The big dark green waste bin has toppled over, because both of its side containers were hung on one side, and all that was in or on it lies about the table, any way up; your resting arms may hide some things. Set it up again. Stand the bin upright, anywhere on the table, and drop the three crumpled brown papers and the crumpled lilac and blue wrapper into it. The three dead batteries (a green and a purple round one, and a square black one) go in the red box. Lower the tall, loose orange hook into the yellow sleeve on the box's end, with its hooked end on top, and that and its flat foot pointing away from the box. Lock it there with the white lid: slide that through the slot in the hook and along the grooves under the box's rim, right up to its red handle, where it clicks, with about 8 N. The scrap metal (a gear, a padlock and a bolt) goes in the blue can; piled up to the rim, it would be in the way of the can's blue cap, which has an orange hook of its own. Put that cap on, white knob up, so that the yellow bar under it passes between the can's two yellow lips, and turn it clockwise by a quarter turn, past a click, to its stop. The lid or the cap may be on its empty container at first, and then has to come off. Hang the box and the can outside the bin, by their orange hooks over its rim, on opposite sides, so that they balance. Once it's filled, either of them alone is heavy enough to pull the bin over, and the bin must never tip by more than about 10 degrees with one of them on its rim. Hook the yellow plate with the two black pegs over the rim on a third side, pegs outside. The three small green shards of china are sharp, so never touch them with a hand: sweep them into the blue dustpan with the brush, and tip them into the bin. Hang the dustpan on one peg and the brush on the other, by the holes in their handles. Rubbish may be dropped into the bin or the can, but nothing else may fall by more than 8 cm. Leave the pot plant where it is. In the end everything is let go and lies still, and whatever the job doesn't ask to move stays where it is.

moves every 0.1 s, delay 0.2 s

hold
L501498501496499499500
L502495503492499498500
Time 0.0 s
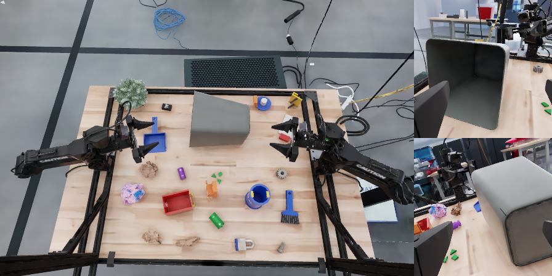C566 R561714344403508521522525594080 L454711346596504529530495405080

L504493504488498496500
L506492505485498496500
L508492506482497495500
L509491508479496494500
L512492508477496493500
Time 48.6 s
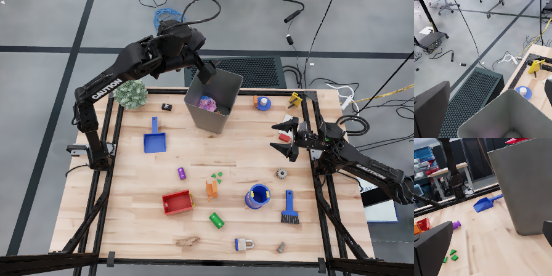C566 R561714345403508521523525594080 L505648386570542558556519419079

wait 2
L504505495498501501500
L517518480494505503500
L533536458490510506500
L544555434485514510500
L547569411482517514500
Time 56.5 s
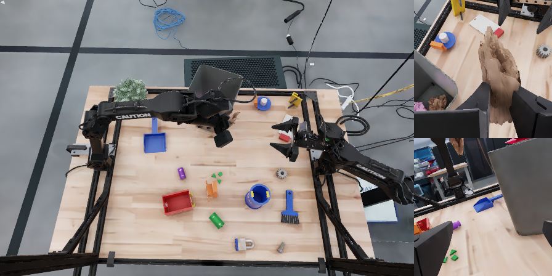C566 R561714345403508521523525594080 L520688352566569529534506406013

L465502567512487497490
L475502540508492499490
L489500516503497500490
L497499503
hold
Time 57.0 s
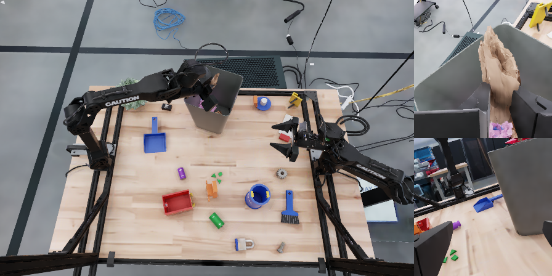C566 R561714345403508521523525594080 L506689386561557554553521418012

hold
hold
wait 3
L500500500500500500540
L500500500500500500540
L500500501500500500540
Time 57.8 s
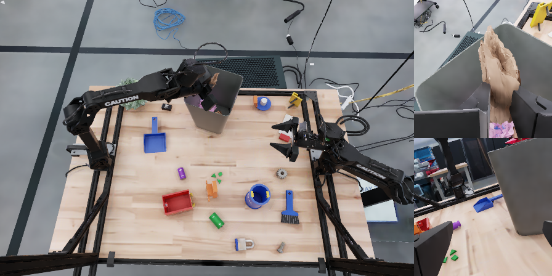C566 R561714345403508521523525594080 L506689386561557554553521418015

L500500500500500500540
L501500500500500499528
L500501500500500500515
hold
hold
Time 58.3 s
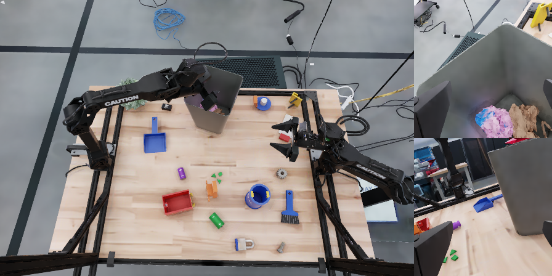C566 R561714345403508521523525594080 L506689386562557554553521418078

hold
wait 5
L489502507500504507500
L479505514499508513500
L471505517497511516500
L468504514496512516500
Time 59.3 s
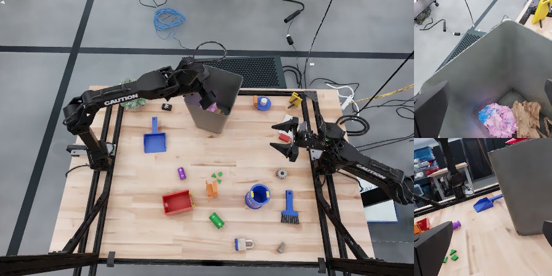C566 R561714345403508521523525594080 L503689388560561553550523416079

L465502511495512514500
L464502508494513512500
L477501504496508507500
L478506504495508507500
L473513506494510509500
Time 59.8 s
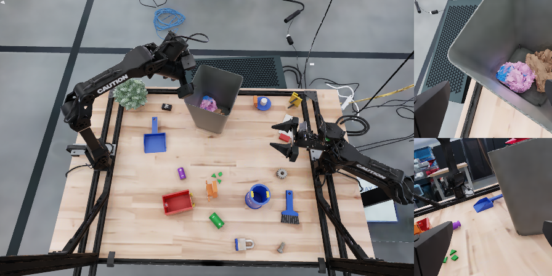C566 R561714345403508521523525594080 L487690394553578535525525406079

L475511506495509507500
L482517506497507507500
L482524508497507507500
L478530511496508509500
L482532509497507507500
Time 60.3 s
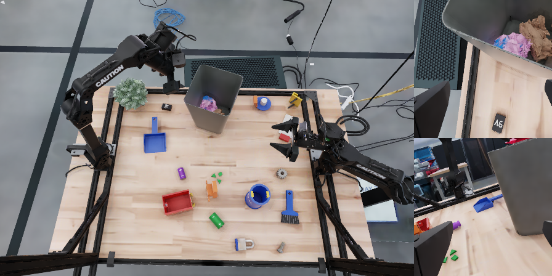C566 R561714345403508521523525594080 L476696397547586521510519402079

L485534509497506507500
L487535509497505507500
L492521505499503504500
L491521503499503503500
L487528504498504504500
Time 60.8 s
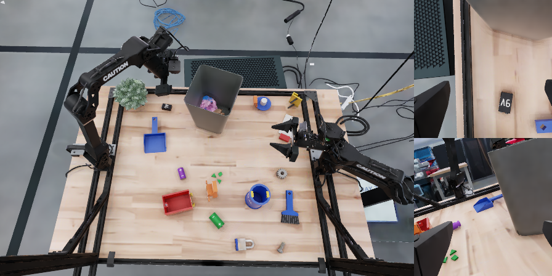C566 R561714345403508521523525594080 L468711402538592512497514401079

L483535505497505506500
L490522503498504504500
L489521502498504503500
L485526501497504504500
L482532500496505505500
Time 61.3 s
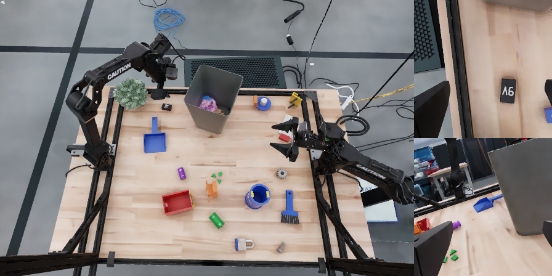C566 R561714345403508521523525594080 L462723403533594506489510401079

L489521500498504503500
L491517499499503502500
L491515498498502502500
L491515497498503502500
L492513498498503501500
